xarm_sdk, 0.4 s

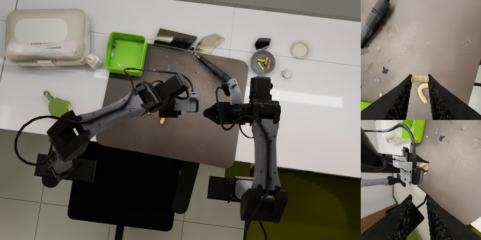R 232 -168 202, 0 76 -65, 18 -64 -74, 29. L 265 -63 87, 8 -35 -93, -99 -9 -5, 33. Camera 49 -103 1337, 13 2 -99, 13 -99 0
right.set_servo_cartesian([232.1, -167.8, 202.4, -131.3, -8.0, 6.9])
right.set_gripper_position(262)
left.set_servo_cartesian([264.8, -63.2, 87.5, -177.0, -21.1, -85.7])
left.set_gripper_position(296)

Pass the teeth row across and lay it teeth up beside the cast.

right.set_servo_cartesian([232.6, -167.8, 201.0, -131.3, -7.6, 6.9])
right.set_gripper_position(269)
left.set_servo_cartesian([255.0, -47.5, 41.8, -180.3, 0.3, -79.4])
left.set_gripper_position(0)
